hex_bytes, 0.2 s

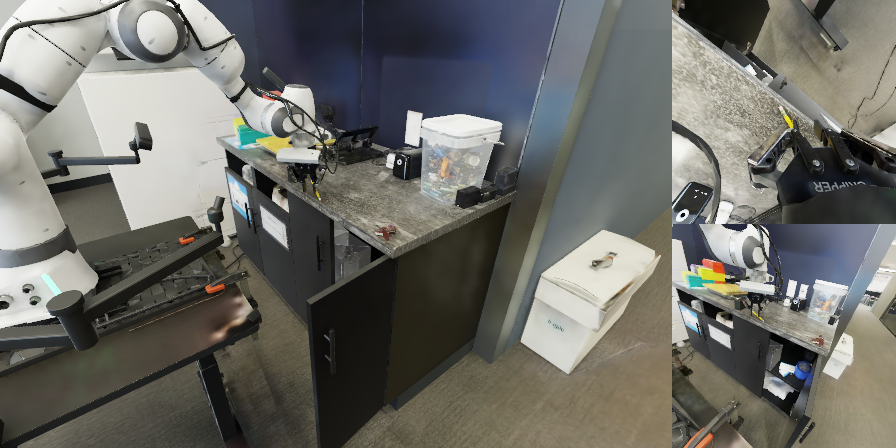R -100 468 1087, 4 99 11, -97 1 24, 33. Camera 497, -1 49 87, 100 2 0

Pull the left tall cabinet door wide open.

9C58248568A8714BBB96F
